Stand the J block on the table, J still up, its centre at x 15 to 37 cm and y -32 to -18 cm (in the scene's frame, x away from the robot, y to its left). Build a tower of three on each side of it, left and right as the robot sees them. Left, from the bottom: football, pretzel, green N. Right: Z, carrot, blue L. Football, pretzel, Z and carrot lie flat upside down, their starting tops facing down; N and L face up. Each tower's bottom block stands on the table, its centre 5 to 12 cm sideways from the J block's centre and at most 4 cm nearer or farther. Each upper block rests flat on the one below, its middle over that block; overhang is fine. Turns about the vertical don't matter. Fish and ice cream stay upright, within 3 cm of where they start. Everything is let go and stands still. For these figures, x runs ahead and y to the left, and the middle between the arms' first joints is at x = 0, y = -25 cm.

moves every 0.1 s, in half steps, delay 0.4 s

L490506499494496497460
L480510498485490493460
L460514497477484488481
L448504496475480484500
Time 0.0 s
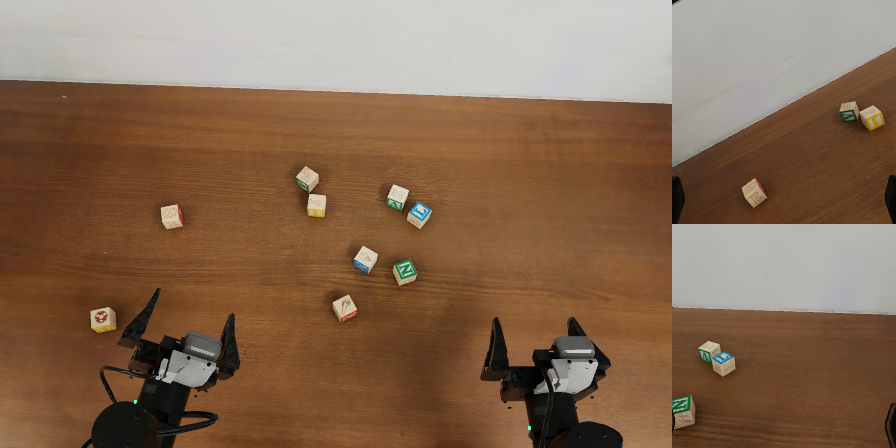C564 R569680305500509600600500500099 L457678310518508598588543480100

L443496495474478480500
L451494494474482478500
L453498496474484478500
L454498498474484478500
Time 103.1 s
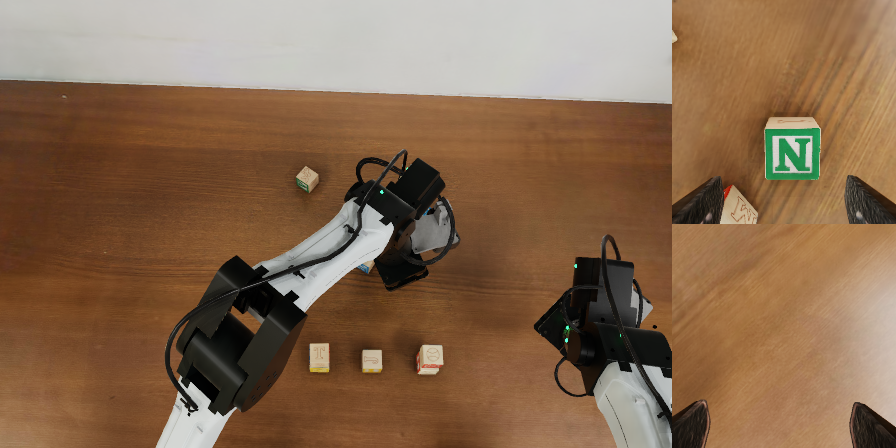C564 R592699304533590530568500427067 L530716338522597509536500407061

L510512495
L508502497
L508498497502496500490
L508496497502496500490
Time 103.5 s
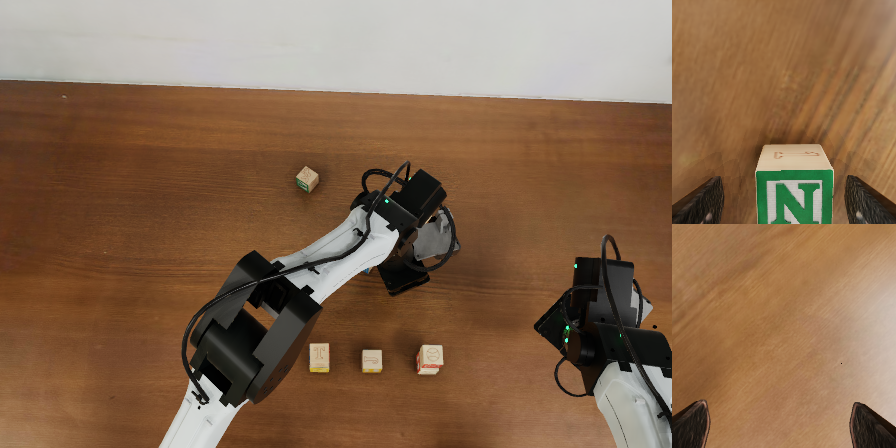C564 R592699304533590530568500427067 L532724339522597508535500406061

L506498496500496500495
L505496494
L504496496
L502496498
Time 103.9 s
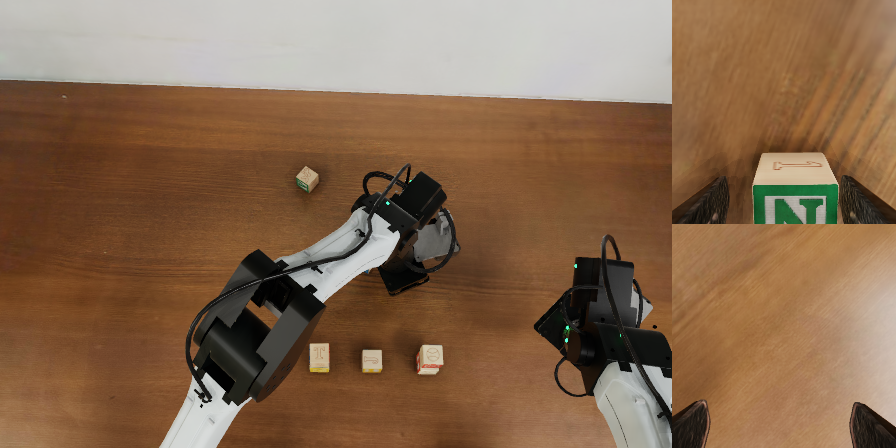C564 R592699304533590530568500427067 L532726339522597508536499407052

L500496500502500500467
L498496502502500500467
L498496502502500500484
L500494502502500500489
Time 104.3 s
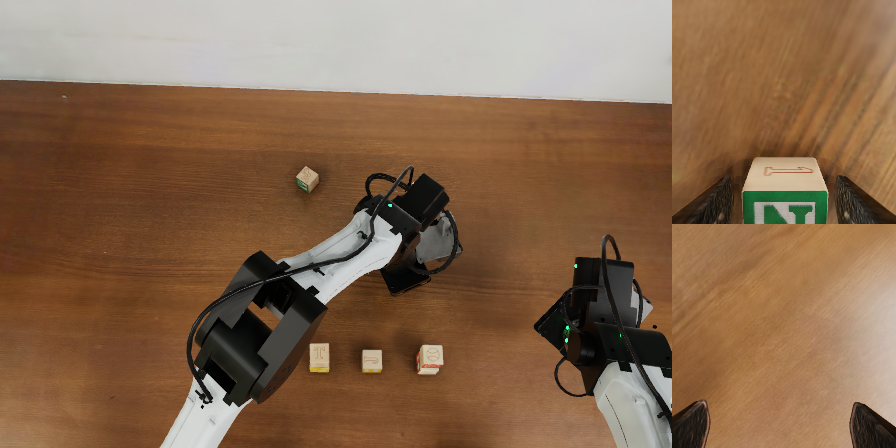C564 R592699304533590530568500427067 L533726338522597508537499407051

L500494504502500500489
L500496504502500500489
L507466509506500496490
L513438517509502493490
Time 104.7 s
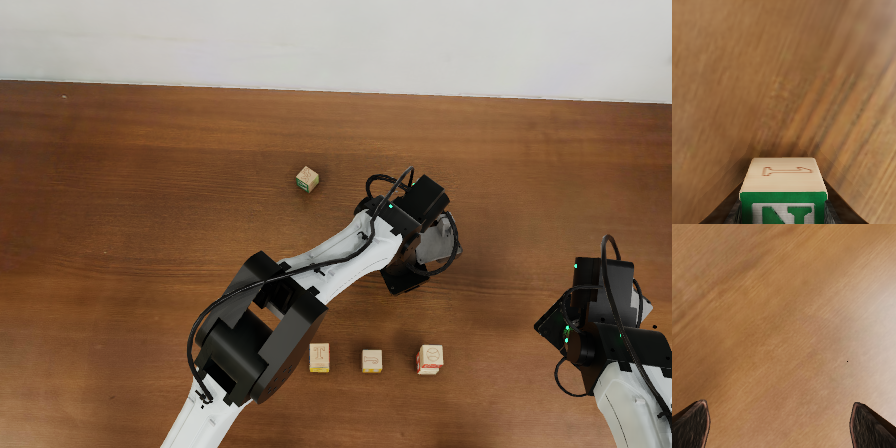C564 R592699304533590530568500427067 L533726338522597508537499407030

L518418523513502491490
L516392521513506489490
L513372517515510487490
L498376500513514489490
L483386489511518491490
R487502511498500502493 L466410473507518493490
R476502524496498502493 L448436456504520496490
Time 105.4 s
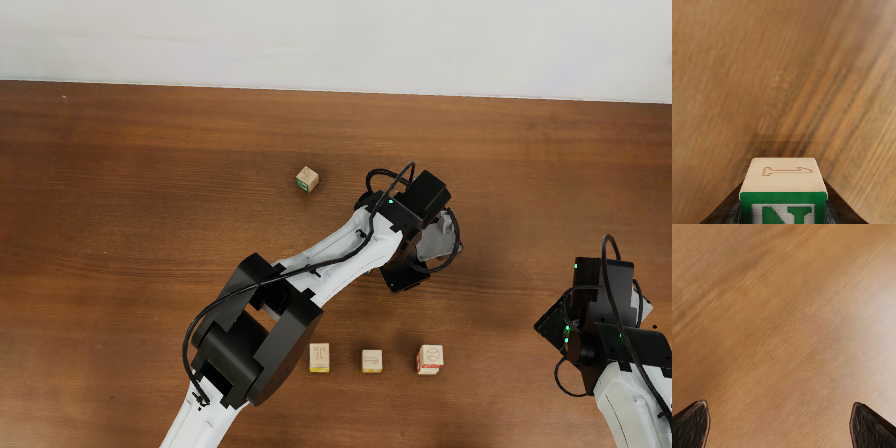C564 R592699304533590530568500427067 L532721337521597507537499407030

R474504526 L452460458500518498490
R459510536492498503500 L454468460500516496490
R448512545492498503500 L451470462498516496490
R444512551492498503500 L449470462500514496490
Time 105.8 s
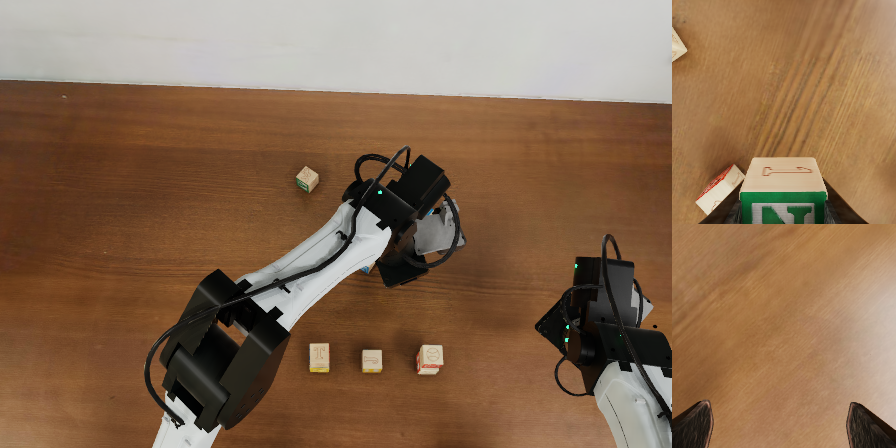C564 R591698306532589531568501427061 L528705333524597510530503405030

R446514549492500503500 L451466464499514494490
R446514551490502501500 L450468460499516494490
R446514549490502501500 L453470462499516494490
R444514551490502501500 L450472458499516494490
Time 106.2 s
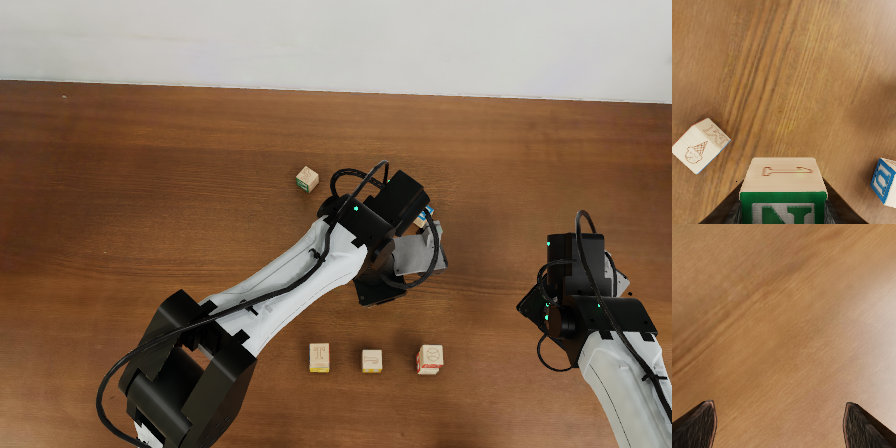C564 R583698314528591531572501430060 L520703325522597508523502403030

R444514551492502501500 L450472456498516496490
R444514549492500501500 L450474458498516496490
R444516549490500501500 L452474458497516494490
R442518551490498501500 L450476456497516494490
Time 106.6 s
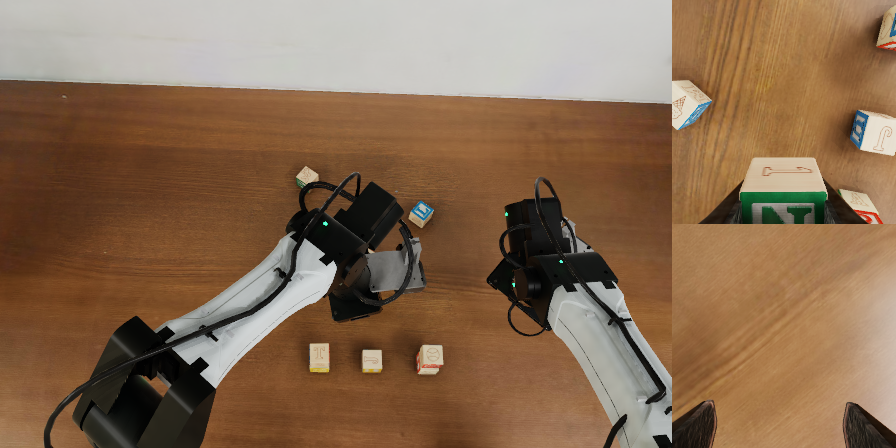C564 R574699324526592529573501431060 L512700318523597506518502402030

R442520549492498501500 L452476456497514494490
R440522547490498501500 L459478461497516494490
R438522547488498501500 L463484463498516496490
R438524547490498503500 L467488467498516496490
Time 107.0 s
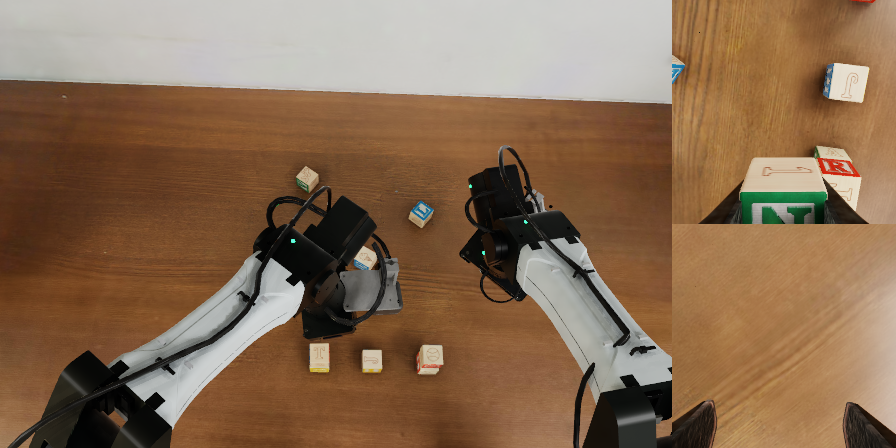C564 R565699335524593528574501432060 L503698310522598504512501401030

R436524548490496503500 L476496472497514494490
R434526548488496503500 L484502479497514494490
R434526548488496505500 L490506483497512494490
R432532548488496505500 L503528492497508494490
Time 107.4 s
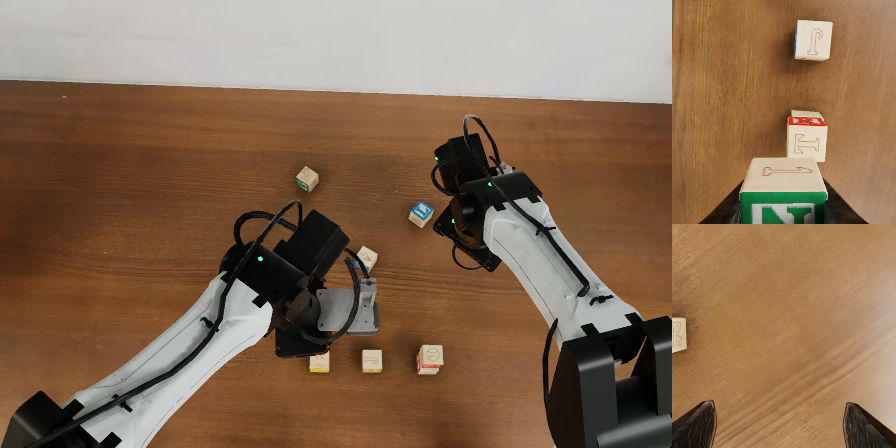C564 R557699344523594527575501434060 L496696305521598502507501400030

R433534544488496505500 L514544497499506492490
R446536531488496503500 L514542495497504494490
R458546520488496503500 L507526491494504497490
R467552515488496503500 L507512493494502497490
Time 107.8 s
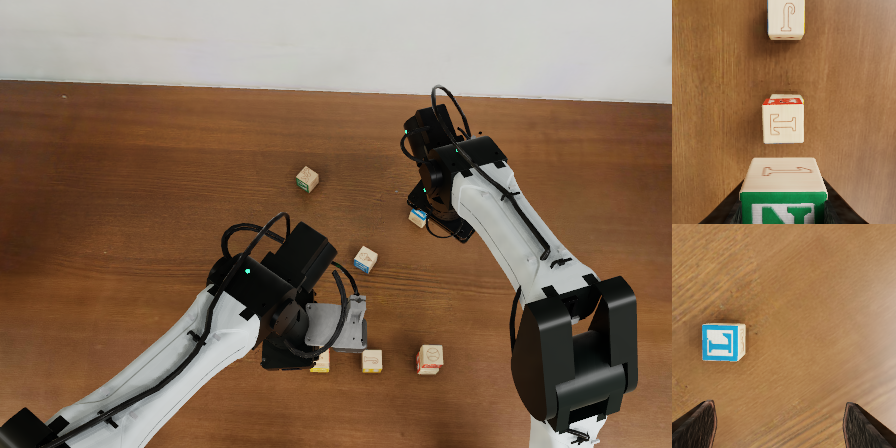C564 R548699354520595525576501435060 L493698301521598500501500400030

R475548508488496503500 L510504495496504496490
R484554497488496501500 L508504495494504497490
R489554493488496499500 L507504493494504497490
R493556491488496499500 L508502495494502497490
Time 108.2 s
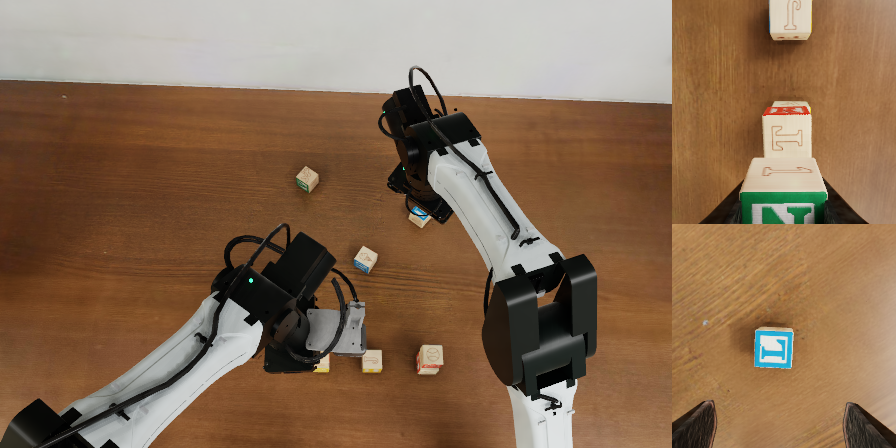C564 R541701362517595524577502437060 L494703302522597502501502400030

R493558493490498499500 L508500495496502496490
R495558490490498499500 L506498497
R499560486488498497500 L504498500
R500568482486496495500
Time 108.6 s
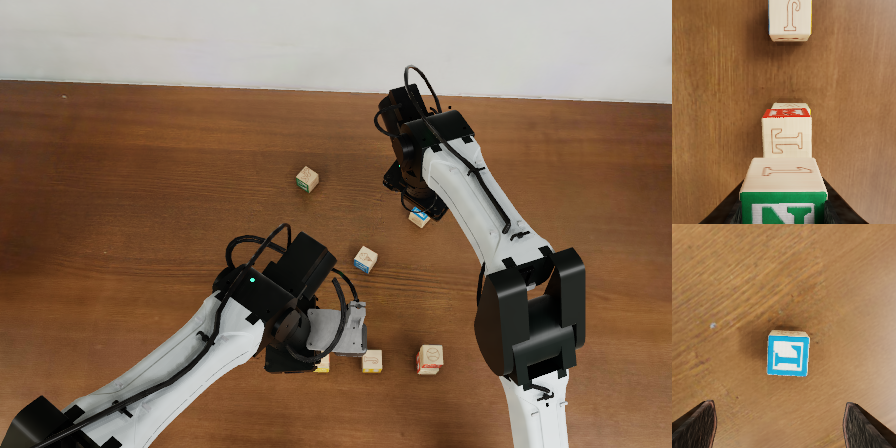C564 R540705364516596523578502437060 L494704301523597501501500400030

R500570480484496495500
R502566478484496495500 L500496502
R500558478484496495500 L500496502
R500552478486496497500 L500496504
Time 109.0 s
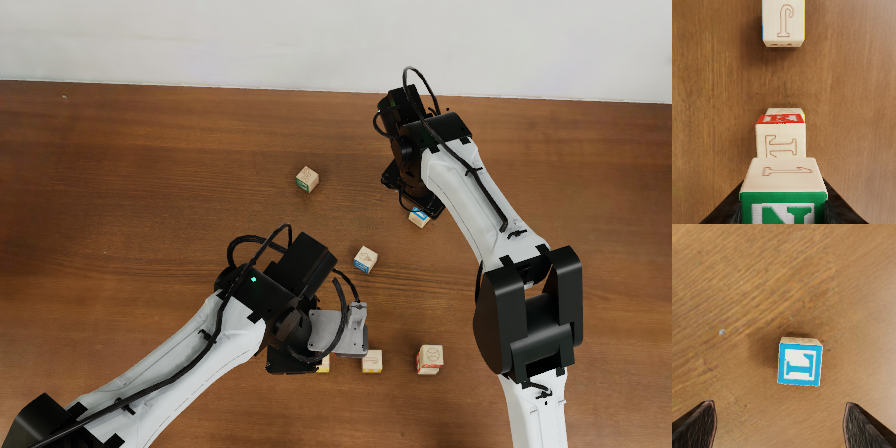C564 R539706366515596526578505437060 L495704301524597499500499400030

R500550478486498497500 L500496504
R500550478486498497500 L500496504
R500548478486498497500 L500496504
R500542480488498497500 L500496504
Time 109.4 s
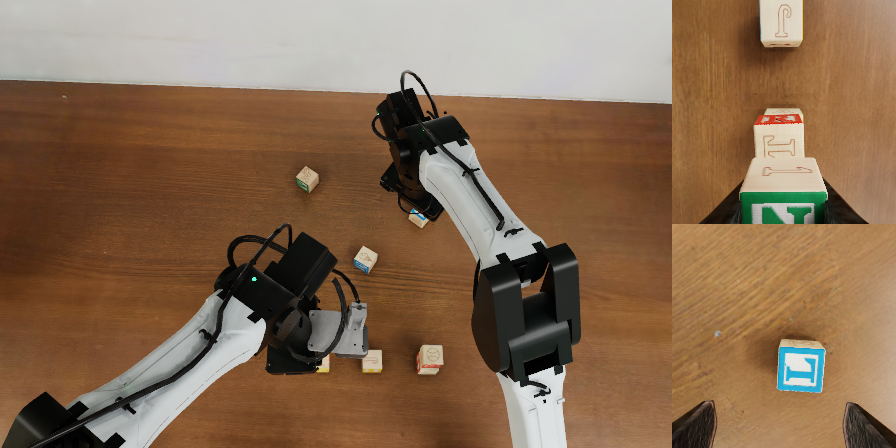C564 R539708366515596525578504437060 L495704301524597499500499400030

R499528486492498497500 L500496504
R497510494 L500496504
L500496504
hold
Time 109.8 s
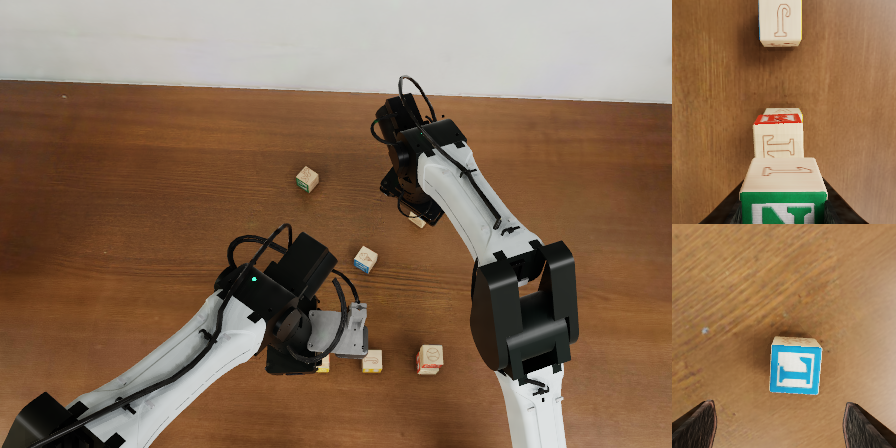C564 R539712364516596521578501437060 L495704301524597499500499400030

hold
hold
hold
R506514505500504500500 L506518501500496502490
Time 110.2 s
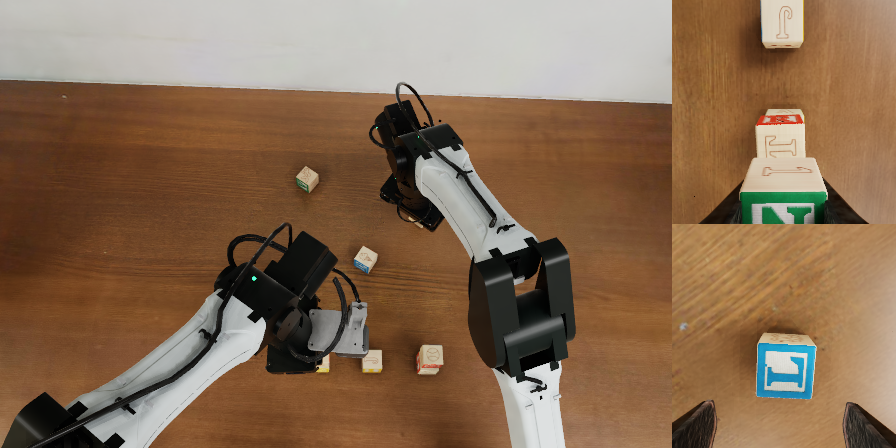C564 R540714363516597519578499438060 L495704301524597499500499400030

R515528511500510500500 L512534503500492502490
R517544515500510500500 L512542501500492502490
R515552517502508500500 L503546490497492506490
R517542513502506500500 L492544483495494508490
R519534506500506500500 L490540483495494508490
R516520505500506500500 L489532485495494508490
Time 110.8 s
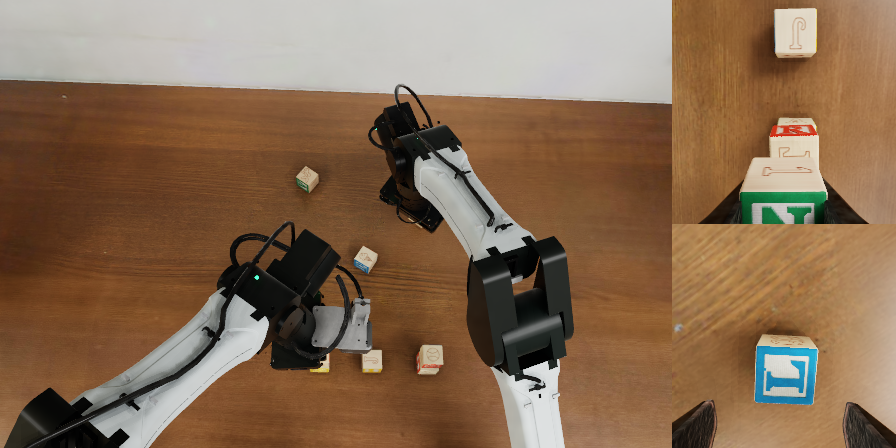C564 R540717363517597518578498438060 L497704303526597502501502400030

R514512505 L489528485495496508490
R512506503500504500490 L487524485495496506490
R512506503500504500490 L489524485497496506490
R512506503500504500495 L489522485497496506490
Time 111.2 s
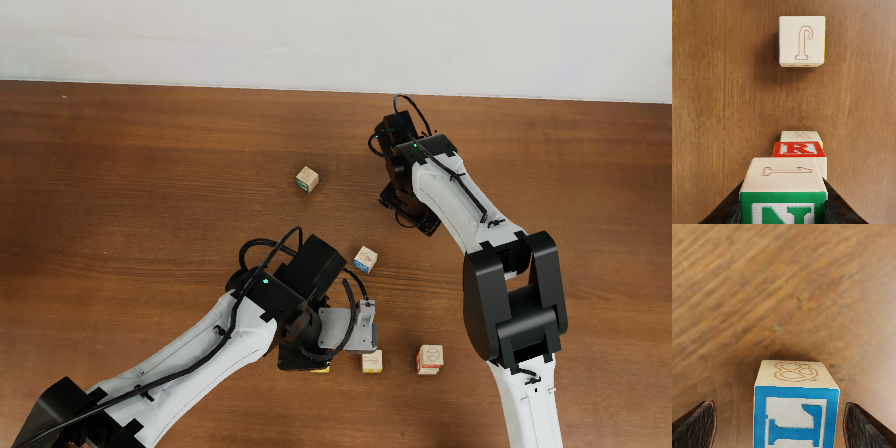C564 R540723365517597518577499437060 L499708303526597502502502400030

R512506503 L489522485495496506490
R510504501 L489516491497496506490
R504504500 L494512495
R500502500500502500467 L496508496498498502539
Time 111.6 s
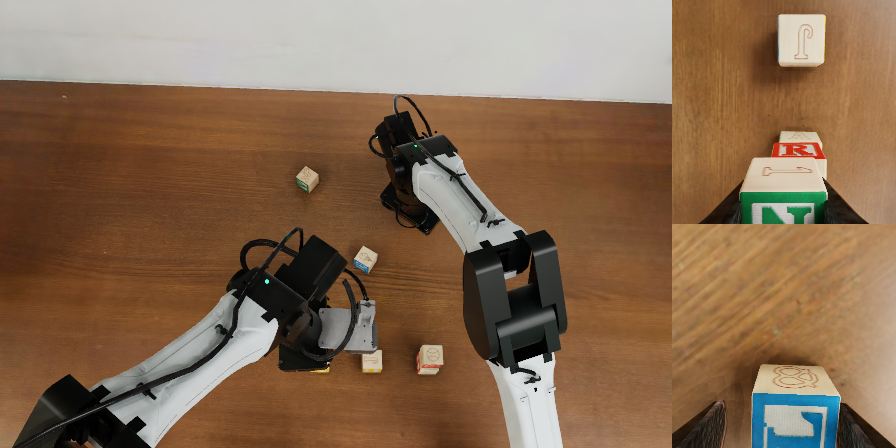C564 R541724365517597518577499437051 L499708303526597502502501400030

R500500500502502500467 L498504498500500500539
R500500500502502500485 L500502500500500500523
R500498500500502500488
R500498500500502500488
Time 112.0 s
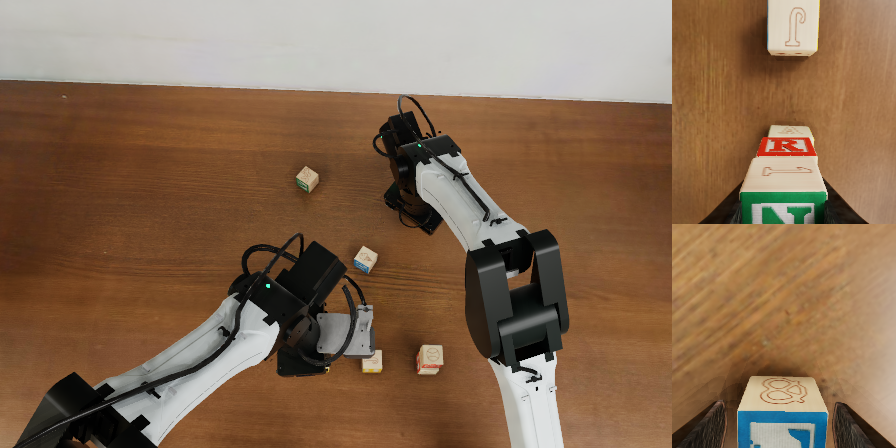C564 R542724365517597518577498436042 L497710301523597500504499400037

R500498500500500500488
hold
R495460512508498501490 L507468511506500496500
R492420523514498505490 L514436521511498491500
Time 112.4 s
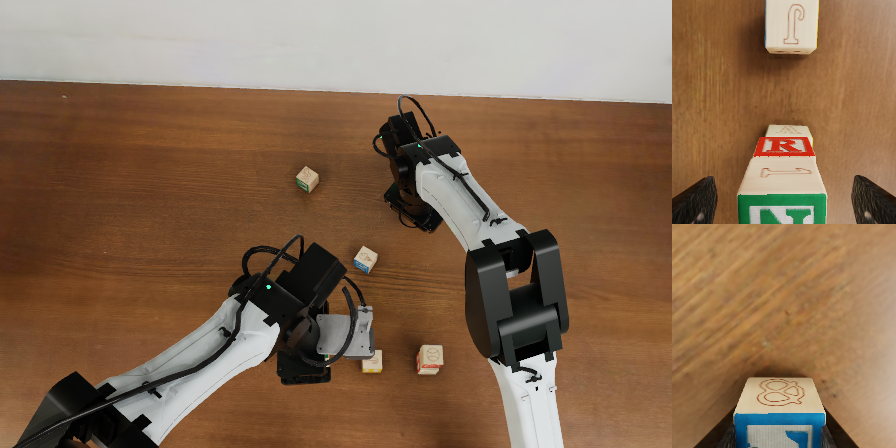C564 R542724365517597518576498435030 L497711301523597500504499400068

R491396517514490505490 L512410523513494491500
R491370511516484505490 L511390529515488489500
R491362489516476505490 L488414527507482493500
R489362469516472505490 L466448527500478500500
R491394465510474503490 L470470525498482502500
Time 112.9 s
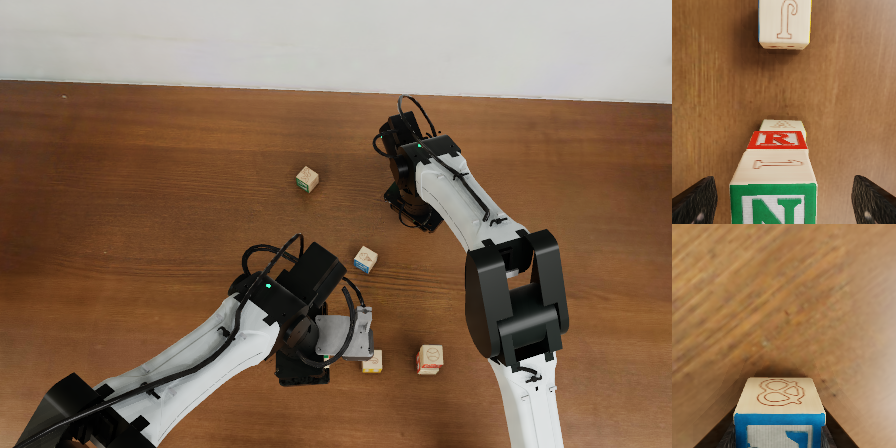C564 R542723365517597518576498435030 L497707301522597500505499400068

R490424451506476503490 L467468537502484498500
R486444435504474502490 L466460547506484496500
R483446419502472502490 L456460552506484496500
R477436422506470505490 L464464547508486495500
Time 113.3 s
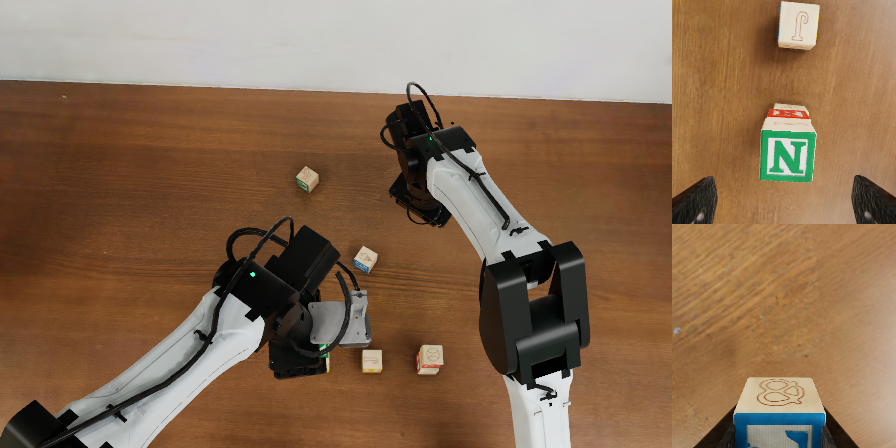C564 R543710362516596522581500441030 L494700302522598501511498401068

R477434422508470505490 L469468541508488495500
R479442423508472505490 L473472536506490496500
R479450421506472503490 L482474528506494496500
R481454419506472505490 L492478521506498496500
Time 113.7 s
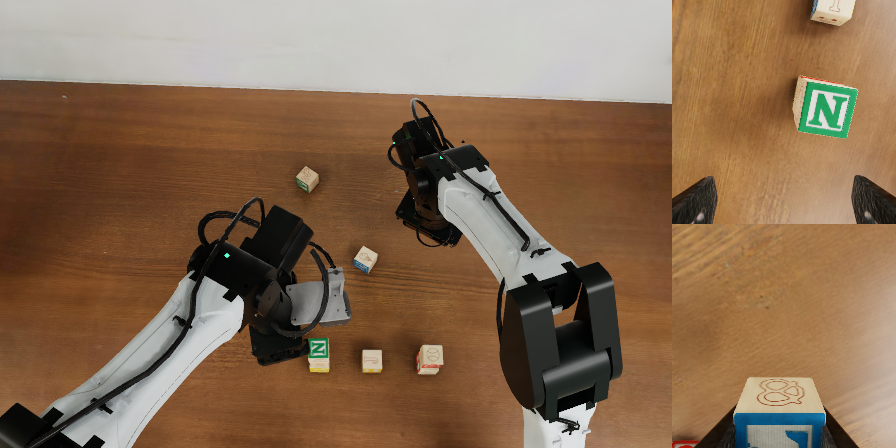C564 R544707350515597520586498448030 L487697307521598502522497403068

R481456421506472505490 L499480514506502497500
R481454419506472505490 L499480514506502497500
R481454419506472505490 L499480514506502497500
R481458421504472506490 L499480514506502497500
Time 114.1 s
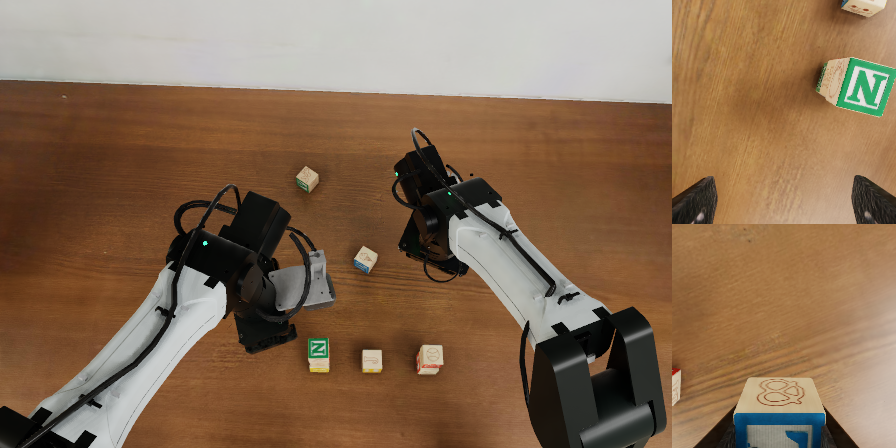C564 R543703334512597522591498459030 L483696310521598504529498404068

R485460419504472504490 L499484512
R487464413502472504490 L501490508
R489466413502472504490 L500494502
R489468413502470504490 L500496502
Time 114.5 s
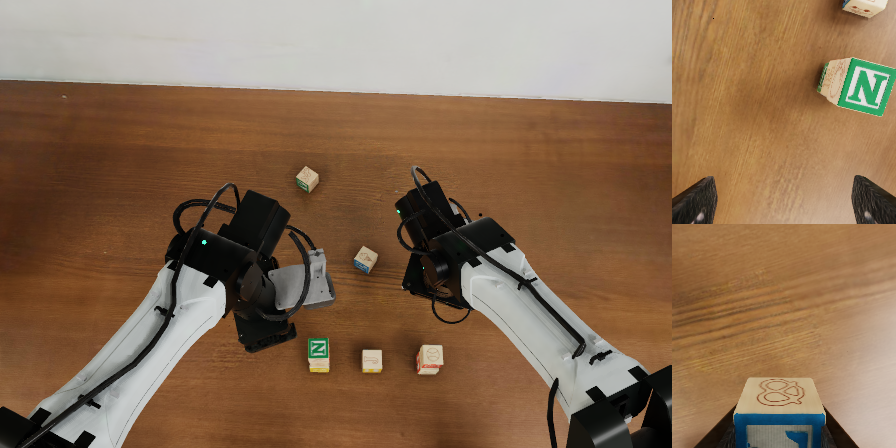C564 R542699321509597523595498469030 L483695311521598505528499404068

R489474419500470504490
R490480435500474502490
R490492453500476504490
R491502461502474504490
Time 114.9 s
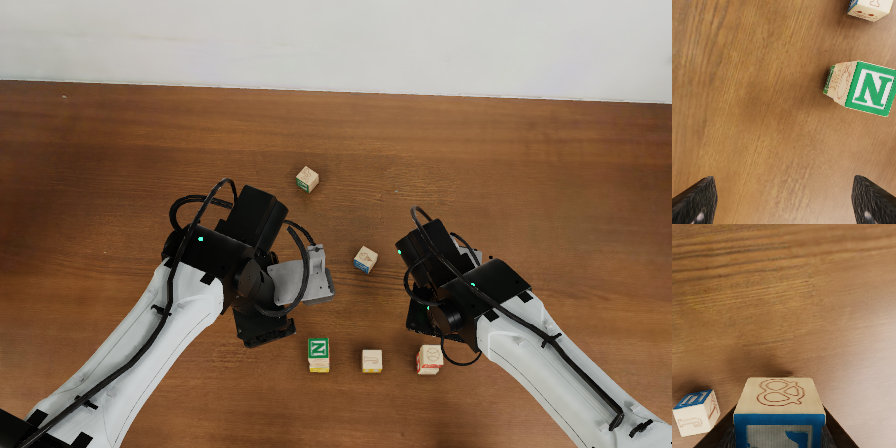C564 R542696308506597525598499480030 L483694312521598506528500404068

R492510475502480504490
R489510491504484506490
R488510501503488506490
R490508501502490504490
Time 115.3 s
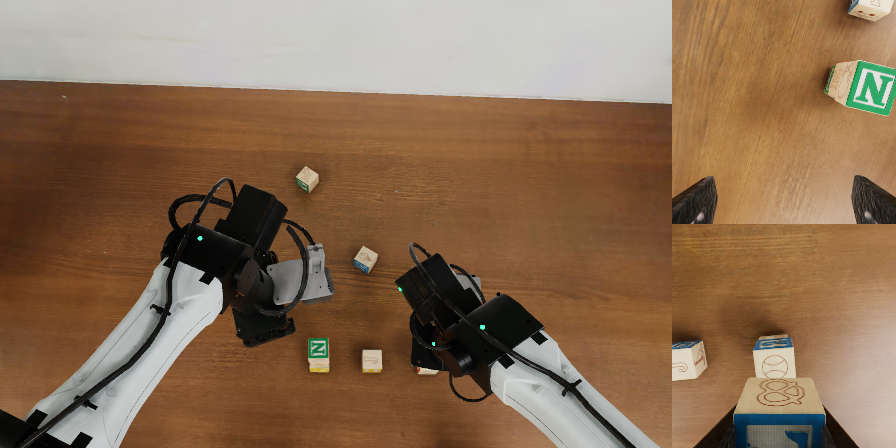C564 R542697299505597523599497490030 L483694312521597506528500404068

R492508501500492504490
R494510499500492502490
R494512499500492502490
R492512501500492502490
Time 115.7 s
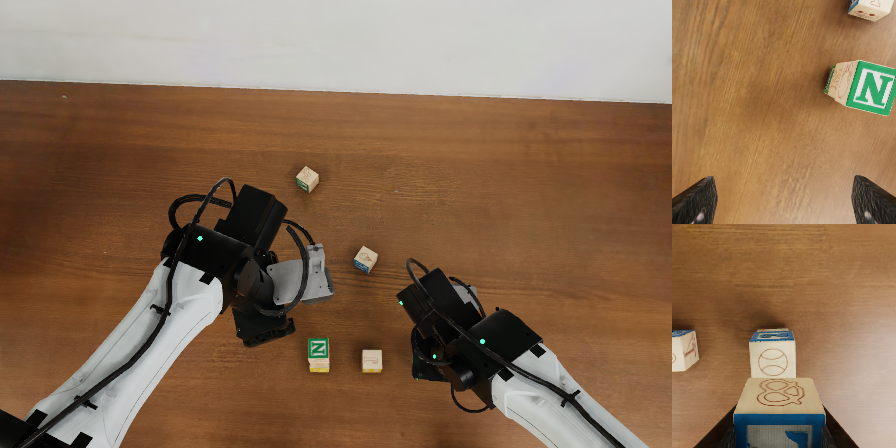C564 R542699298503597524600498494030 L483694312521597506528500404068

R494506501498494502490
R494502499498494502490
R494496499500494504490
R494494499500494504490
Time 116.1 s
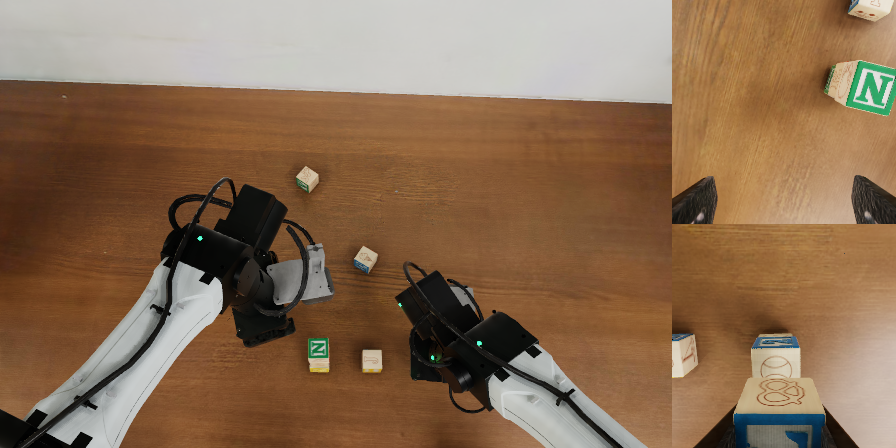C564 R541702299503597525600498495030 L483694312521597506528500404068

R494494499500494504490
R494494499500494504490
R496494498
R496494500
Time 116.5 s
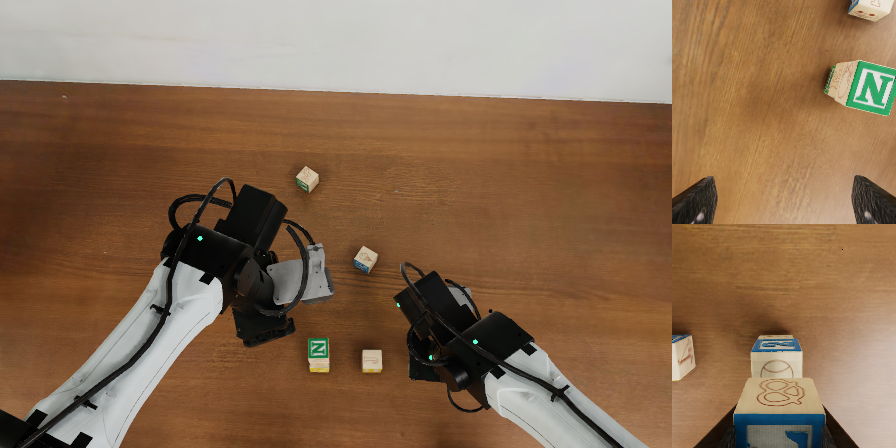C564 R541703299503597524600498495030 L483694312521597506528500404068

R498494500
R498494502
R500494502
hold
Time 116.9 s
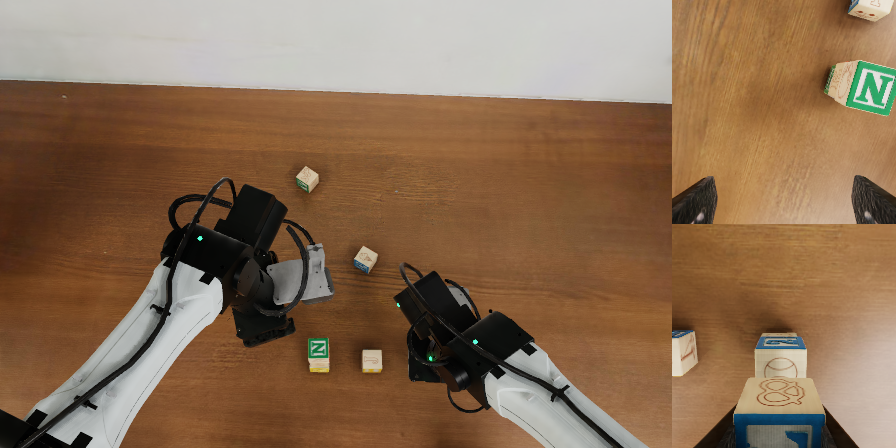C564 R541703298502597524600499497030 L483694312521597506528500404068

hold
hold
hold
hold
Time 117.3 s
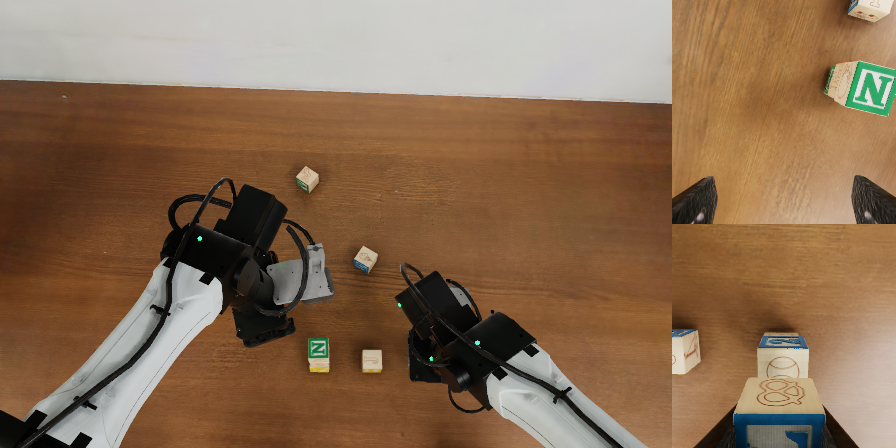C564 R540703298501597524600500498030 L483693312522597506528500404068

R501514506
R501528512498502500490
R503536508
R504542502492500497490
R504536498492498495490
R504528496494498497490
